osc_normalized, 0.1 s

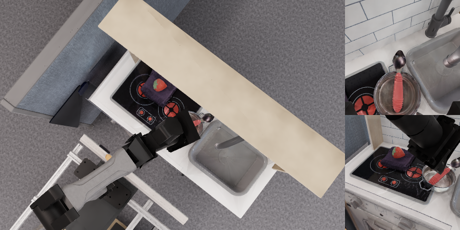R 292 -105 89, 58 -32 -75, -48 -88 1, 42. Camera 255 -117 1251, 6 5 -100, 61 -80 -1

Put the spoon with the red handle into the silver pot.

[-0.019, 0.001, 0.007, -0.001, 0.000, -0.004, -0.14]
